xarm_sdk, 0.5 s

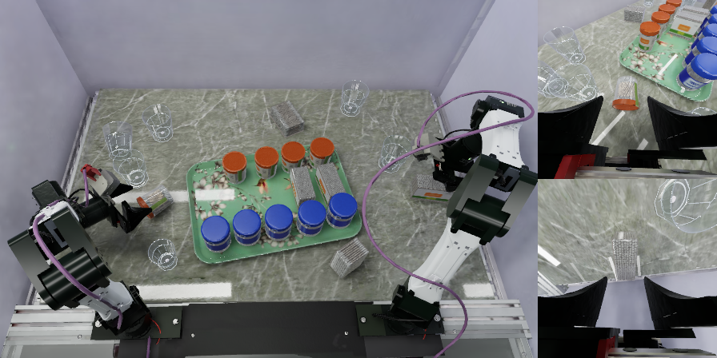R 340 -469 103, 5 24 -97, 99 -13 2, 72. L 286 332 92, 65 -72 -25, -74 -68 2, 86. Camera -180 23 962, 51 -2 -86, -2 -100 2
right.set_servo_cartesian([340.1, -468.7, 102.7, 178.8, -13.9, 83.1])
right.set_gripper_position(709)
left.set_servo_cartesian([286.5, 331.9, 92.3, 176.0, -75.6, -43.6])
left.set_gripper_position(843)

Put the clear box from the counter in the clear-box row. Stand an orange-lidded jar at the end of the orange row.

right.set_servo_cartesian([336.1, -463.0, 99.3, 179.9, -14.8, 82.9])
right.set_gripper_position(702)
left.set_servo_cartesian([286.2, 327.0, 100.8, 175.1, -79.6, -43.8])
left.set_gripper_position(850)
